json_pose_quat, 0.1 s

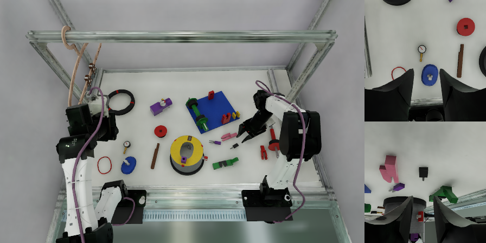R 267 -238 62, -13 23 -96, -86 -51 0, 32. L 220 311 267, 73 -7 -68, -9 -100 1, 38. Camera -167 16 969, 51 3 -86, -1 -100 -4
{"right": {"position": [0.267, -0.238, 0.062], "rotation": [0.068, -0.861, 0.490, 0.117], "gripper": 0.032}, "left": {"position": [0.220, 0.311, 0.267], "rotation": [0.023, 0.914, -0.039, 0.402], "gripper": 0.038}}

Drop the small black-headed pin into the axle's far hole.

{"right": {"position": [0.266, -0.239, 0.057], "rotation": [0.066, -0.861, 0.492, 0.113]}, "left": {"rotation": [0.024, 0.914, -0.039, 0.403], "gripper": 0.039}}
